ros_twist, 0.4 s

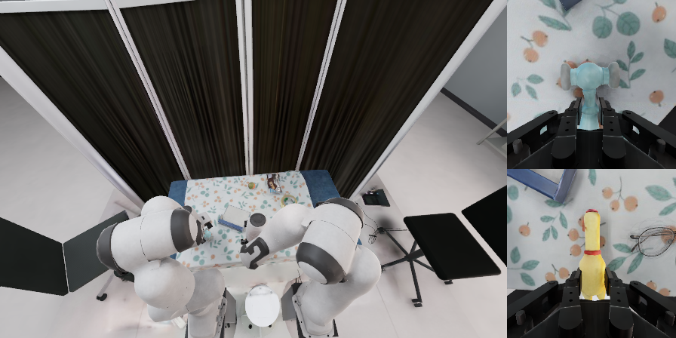R 246 27 57, -1 9 -100, 6 -99 -9, 29. L 303 317 45, 0 -1 -100, -81 -59 0, 23. Camera -95 15 1133, 64 -1 -77, -3 -100 -2

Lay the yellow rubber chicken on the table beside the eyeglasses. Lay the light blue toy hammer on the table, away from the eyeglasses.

right_twist: {linear: {x: -0.001, y: 0.002, z: -0.025}, angular: {x: 0.00, y: 0.00, z: 0.00}}
right_gripper: {position: 0.000}
left_twist: {linear: {x: -0.002, y: 0.000, z: -0.013}, angular: {x: 0.00, y: 0.00, z: 0.00}}
left_gripper: {position: 0.000}
